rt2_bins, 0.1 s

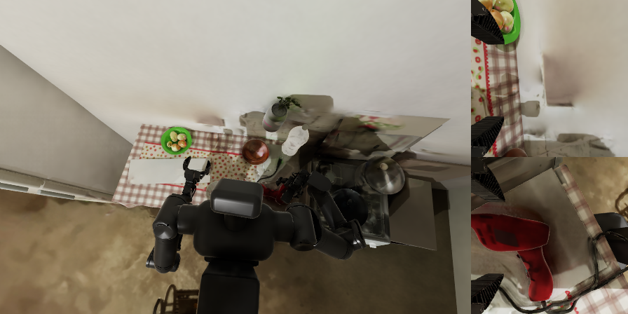R 213 -296 111, -9 6 -99, 52 85 1, 105. L 365 240 154, 95 -12 -28, -14 -99 -3, 105. Camera -3 5 1350, 31 2 -95, 8 -100 1

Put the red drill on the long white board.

0 127 126 119 128 128 128 0 128 128 128 128 128 128 0
